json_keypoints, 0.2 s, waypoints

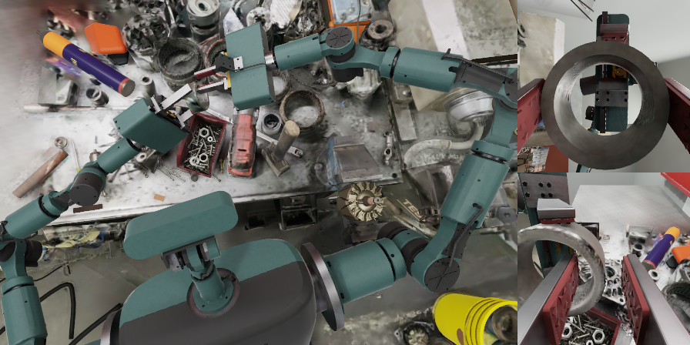R 695 -95 318, 19 91 -38, 98 -20 1, 24. L 673 -68 303, 23 -93 30, 8 32 94, 62. Base. Head 0 50. Camera 362 -73 932, 18 -11 -98, -32 -95 5
{"right": {"points": [671.7, -203.8, 363.0, 673.0, -90.6, 317.5, 716.3, -99.6, 317.7]}, "left": {"points": [645.1, 43.0, 267.4, 676.2, -55.1, 341.3, 669.4, -81.3, 264.3]}, "base": [0.0, 0.0, 0.000], "head": [0.001, 0.879]}

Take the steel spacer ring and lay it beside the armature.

{"right": {"points": [661.5, -262.7, 386.2, 662.5, -149.5, 340.4, 706.2, -158.6, 340.5]}, "left": {"points": [650.4, 66.7, 266.7, 679.7, -37.7, 321.8, 676.4, -51.0, 283.4]}, "base": [0.0, 0.0, 0.002], "head": [0.000, 0.873]}
